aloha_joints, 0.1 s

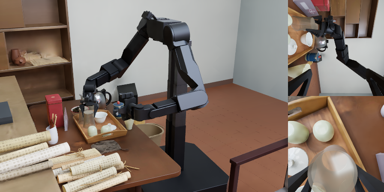R joints -34 14 46 -61 -25 39 48, 579 -30 96, 17 45 -88, 94 -34 1, 63. L joints -6 -30 0 89 120 -6 -75, 439 217 250, 27 -96 0, 1 0 100, 97. Torso joints 60. Base. Camera 847 1666 838, -33 -88 -34, -94 35 0
[-0.108, -0.517, 0.003, 1.562, 2.089, -0.108, -1.306, 0.97, -0.596, 0.246, 0.806, -1.069, -0.431, 0.679, 0.840, 0.63, 0.060, 0.000, 0.000, 0.000]

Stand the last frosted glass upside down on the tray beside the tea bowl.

[-0.108, -0.517, 0.003, 1.562, 2.089, -0.108, -1.306, 0.97, -0.596, 0.237, 0.817, -1.034, -0.408, 0.679, 0.801, 0.49, 0.060, 0.000, 0.000, 0.001]
